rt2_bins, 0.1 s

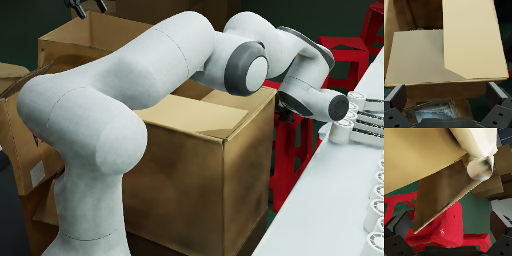R 840 -94 55, 43 84 -33, 45 12 89, 85. L 450 355 314, 14 -56 -81, -97 -24 1, 85. Camera -314 -893 688, 60 64 -48, 73 -69 0

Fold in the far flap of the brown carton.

0 130 131 132 129 124 128 0 128 128 128 128 128 128 0
